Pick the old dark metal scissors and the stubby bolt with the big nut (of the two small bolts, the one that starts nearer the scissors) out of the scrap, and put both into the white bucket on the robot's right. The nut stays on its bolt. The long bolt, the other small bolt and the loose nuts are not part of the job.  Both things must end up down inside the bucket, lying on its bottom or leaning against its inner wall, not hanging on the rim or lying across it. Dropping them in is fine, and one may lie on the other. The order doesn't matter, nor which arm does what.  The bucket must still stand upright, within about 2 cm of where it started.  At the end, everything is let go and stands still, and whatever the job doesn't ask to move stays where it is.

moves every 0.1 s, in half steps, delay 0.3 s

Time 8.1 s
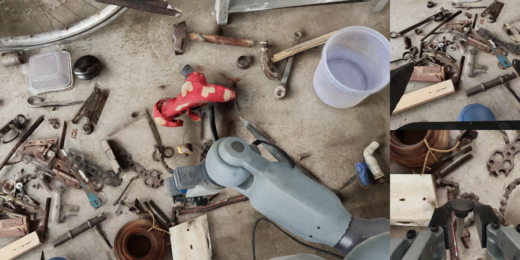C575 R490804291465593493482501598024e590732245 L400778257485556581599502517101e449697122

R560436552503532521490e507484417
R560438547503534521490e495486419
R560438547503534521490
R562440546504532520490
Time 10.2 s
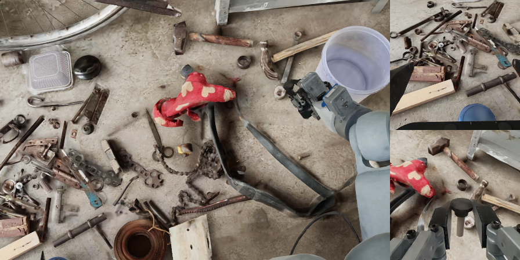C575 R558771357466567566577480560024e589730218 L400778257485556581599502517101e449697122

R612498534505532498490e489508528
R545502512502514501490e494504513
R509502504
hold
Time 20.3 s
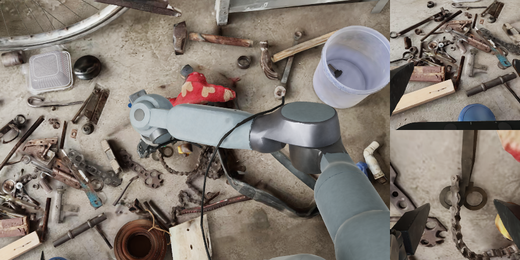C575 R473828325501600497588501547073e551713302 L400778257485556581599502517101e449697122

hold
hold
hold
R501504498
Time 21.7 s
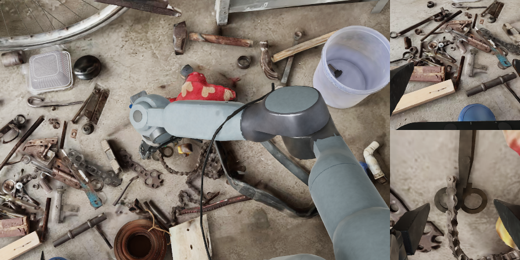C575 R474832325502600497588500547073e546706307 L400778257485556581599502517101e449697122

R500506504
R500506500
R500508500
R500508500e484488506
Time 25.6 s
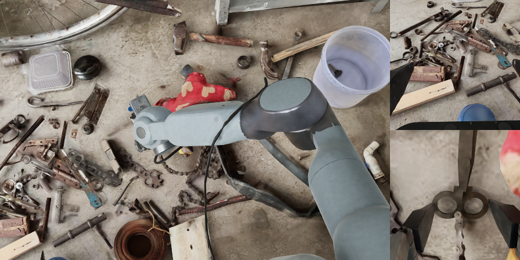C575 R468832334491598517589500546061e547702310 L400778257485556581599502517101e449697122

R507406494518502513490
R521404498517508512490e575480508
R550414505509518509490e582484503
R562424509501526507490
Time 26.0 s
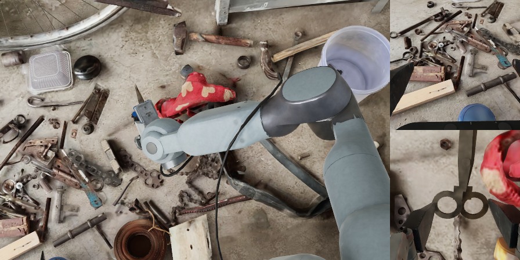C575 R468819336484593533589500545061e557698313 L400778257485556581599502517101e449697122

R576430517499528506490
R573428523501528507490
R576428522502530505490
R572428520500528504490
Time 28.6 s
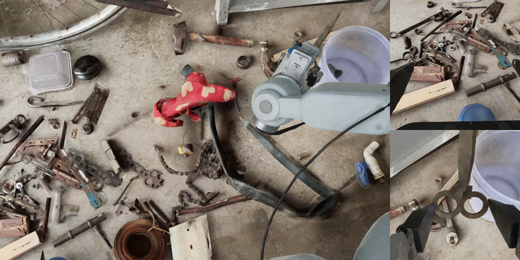C575 R574776372544567560582498442061e613678301 L400778257485556581599502517101e449697122

R511496501
R504498500
R504498500
hold
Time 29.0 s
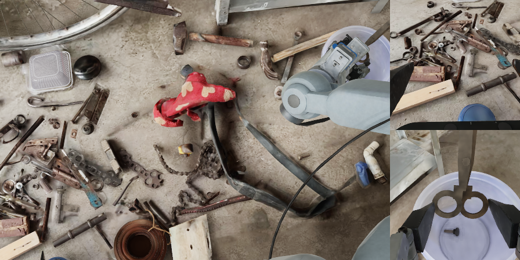C575 R598770373559557557569500428061e619675296 L400778257485556581599502517101e449697122

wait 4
R500500500500500500530
R500500500500500500530
R500500500500500500526
R500502500500500500509
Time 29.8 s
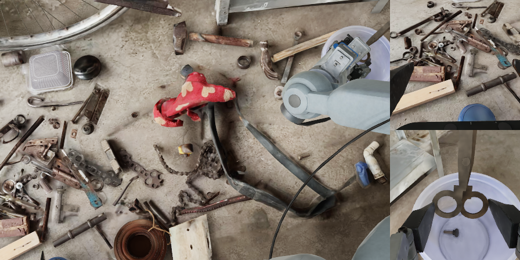C575 R598770373559557557569500428063e619675296 L400778257485556581599502517101e449697122

hold
hold
hold
hold
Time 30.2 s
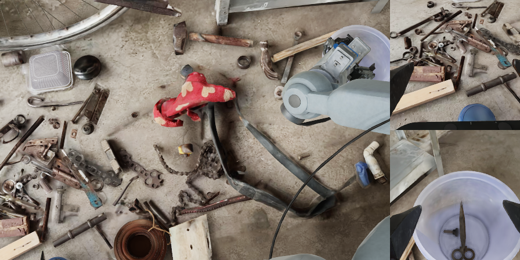C575 R598770373559557557569500428090e619674296 L400778257485556581599502517101e449697122

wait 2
R496474498
R491450496
R486436498
R482436496
R489460499
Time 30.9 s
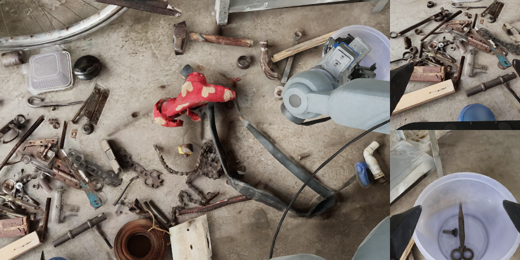C575 R598767373560557556569499428090e620673296 L400778257485556581599502517101e449697122

R494488499
R500502496
hold
hold
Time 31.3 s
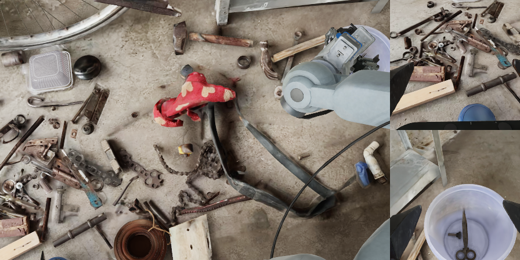C575 R596757373559557557569500428090e621668296 L400778257485556581599502517101e449697122

hold
hold
hold
hold
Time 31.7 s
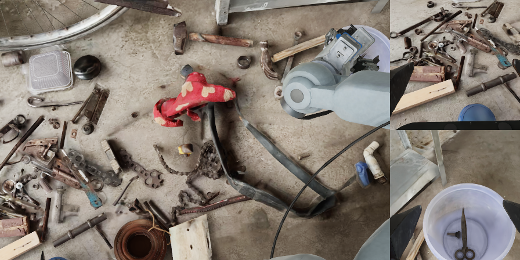C575 R596757372559557557569500428090e621668296 L400778257485556581599502517101e449697122

hold
hold
hold
hold
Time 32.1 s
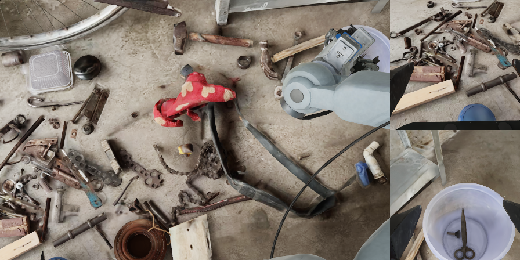C575 R596757372559557557569500428090e621668296 L400778257485556581599502517101e449697122

hold
hold
hold
hold
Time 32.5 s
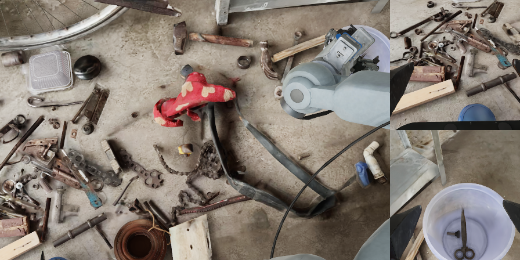C575 R596757372559557557569500428090e621668296 L400778257485556581599502517101e449697122

done
